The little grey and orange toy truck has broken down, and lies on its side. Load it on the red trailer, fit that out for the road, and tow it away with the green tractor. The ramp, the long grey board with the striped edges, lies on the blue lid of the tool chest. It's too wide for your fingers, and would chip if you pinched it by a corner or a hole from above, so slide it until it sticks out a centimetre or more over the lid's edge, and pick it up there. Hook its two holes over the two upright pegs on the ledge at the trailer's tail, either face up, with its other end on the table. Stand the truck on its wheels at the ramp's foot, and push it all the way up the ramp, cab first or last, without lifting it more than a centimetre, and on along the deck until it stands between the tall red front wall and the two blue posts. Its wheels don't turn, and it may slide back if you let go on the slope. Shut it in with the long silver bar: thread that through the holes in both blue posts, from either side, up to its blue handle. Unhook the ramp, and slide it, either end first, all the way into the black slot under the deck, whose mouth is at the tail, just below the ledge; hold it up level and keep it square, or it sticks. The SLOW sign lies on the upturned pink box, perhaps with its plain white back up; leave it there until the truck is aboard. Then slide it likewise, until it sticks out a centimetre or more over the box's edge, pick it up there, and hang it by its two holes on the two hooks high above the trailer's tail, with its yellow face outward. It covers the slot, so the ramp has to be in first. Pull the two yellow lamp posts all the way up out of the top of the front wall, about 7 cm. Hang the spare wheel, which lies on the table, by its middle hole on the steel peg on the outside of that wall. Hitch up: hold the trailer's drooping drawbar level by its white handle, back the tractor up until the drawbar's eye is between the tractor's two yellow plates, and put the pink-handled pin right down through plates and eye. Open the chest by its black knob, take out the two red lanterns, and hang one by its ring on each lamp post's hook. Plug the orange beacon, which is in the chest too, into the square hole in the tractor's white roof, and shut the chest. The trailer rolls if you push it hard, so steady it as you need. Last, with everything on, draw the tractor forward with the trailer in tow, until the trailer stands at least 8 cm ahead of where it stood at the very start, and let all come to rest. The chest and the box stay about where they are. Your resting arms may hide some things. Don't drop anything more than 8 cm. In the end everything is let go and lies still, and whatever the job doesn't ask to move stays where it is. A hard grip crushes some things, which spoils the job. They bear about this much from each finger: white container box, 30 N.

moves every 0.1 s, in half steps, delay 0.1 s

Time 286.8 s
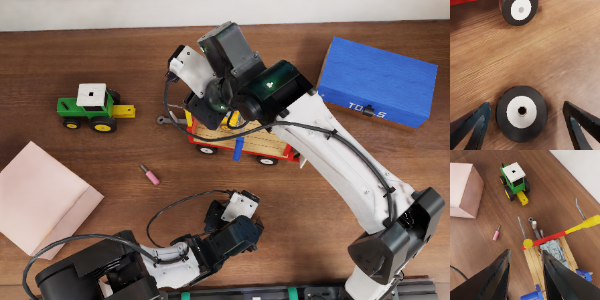C569 R483659338445577533551500586035 L511722298536569563587500450081

L496502508
L496502508
L496502508
L496502508
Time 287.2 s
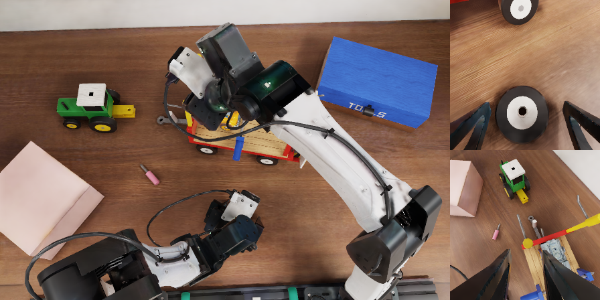C569 R483660338445577533551500586035 L511722298537569563587500450081

L496502505
hold
hold
hold
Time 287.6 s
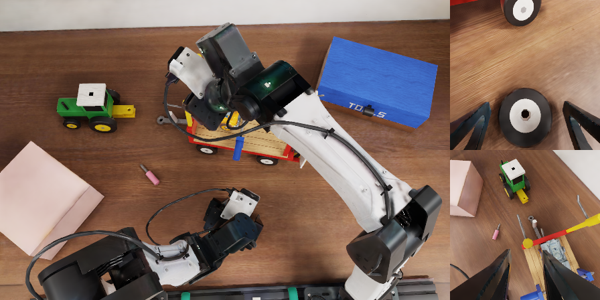C569 R483660338445577533551500586035 L511722299536569563587500450081

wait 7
L499500498498500501494
L499500498498500501494
L500500500500500500488
L500500500500500500488
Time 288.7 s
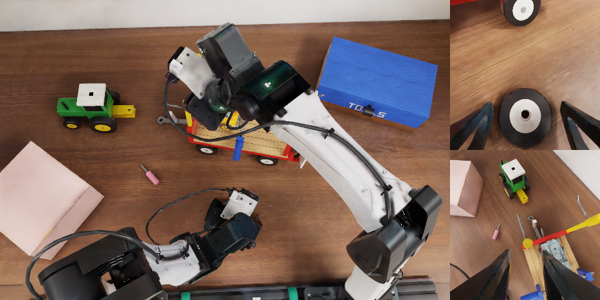C569 R483660338445577533551500586035 L511722299537569563587500450070

L497500499500500500488
L499500498500500500488
L499500498500500500488
L499500498500500500488
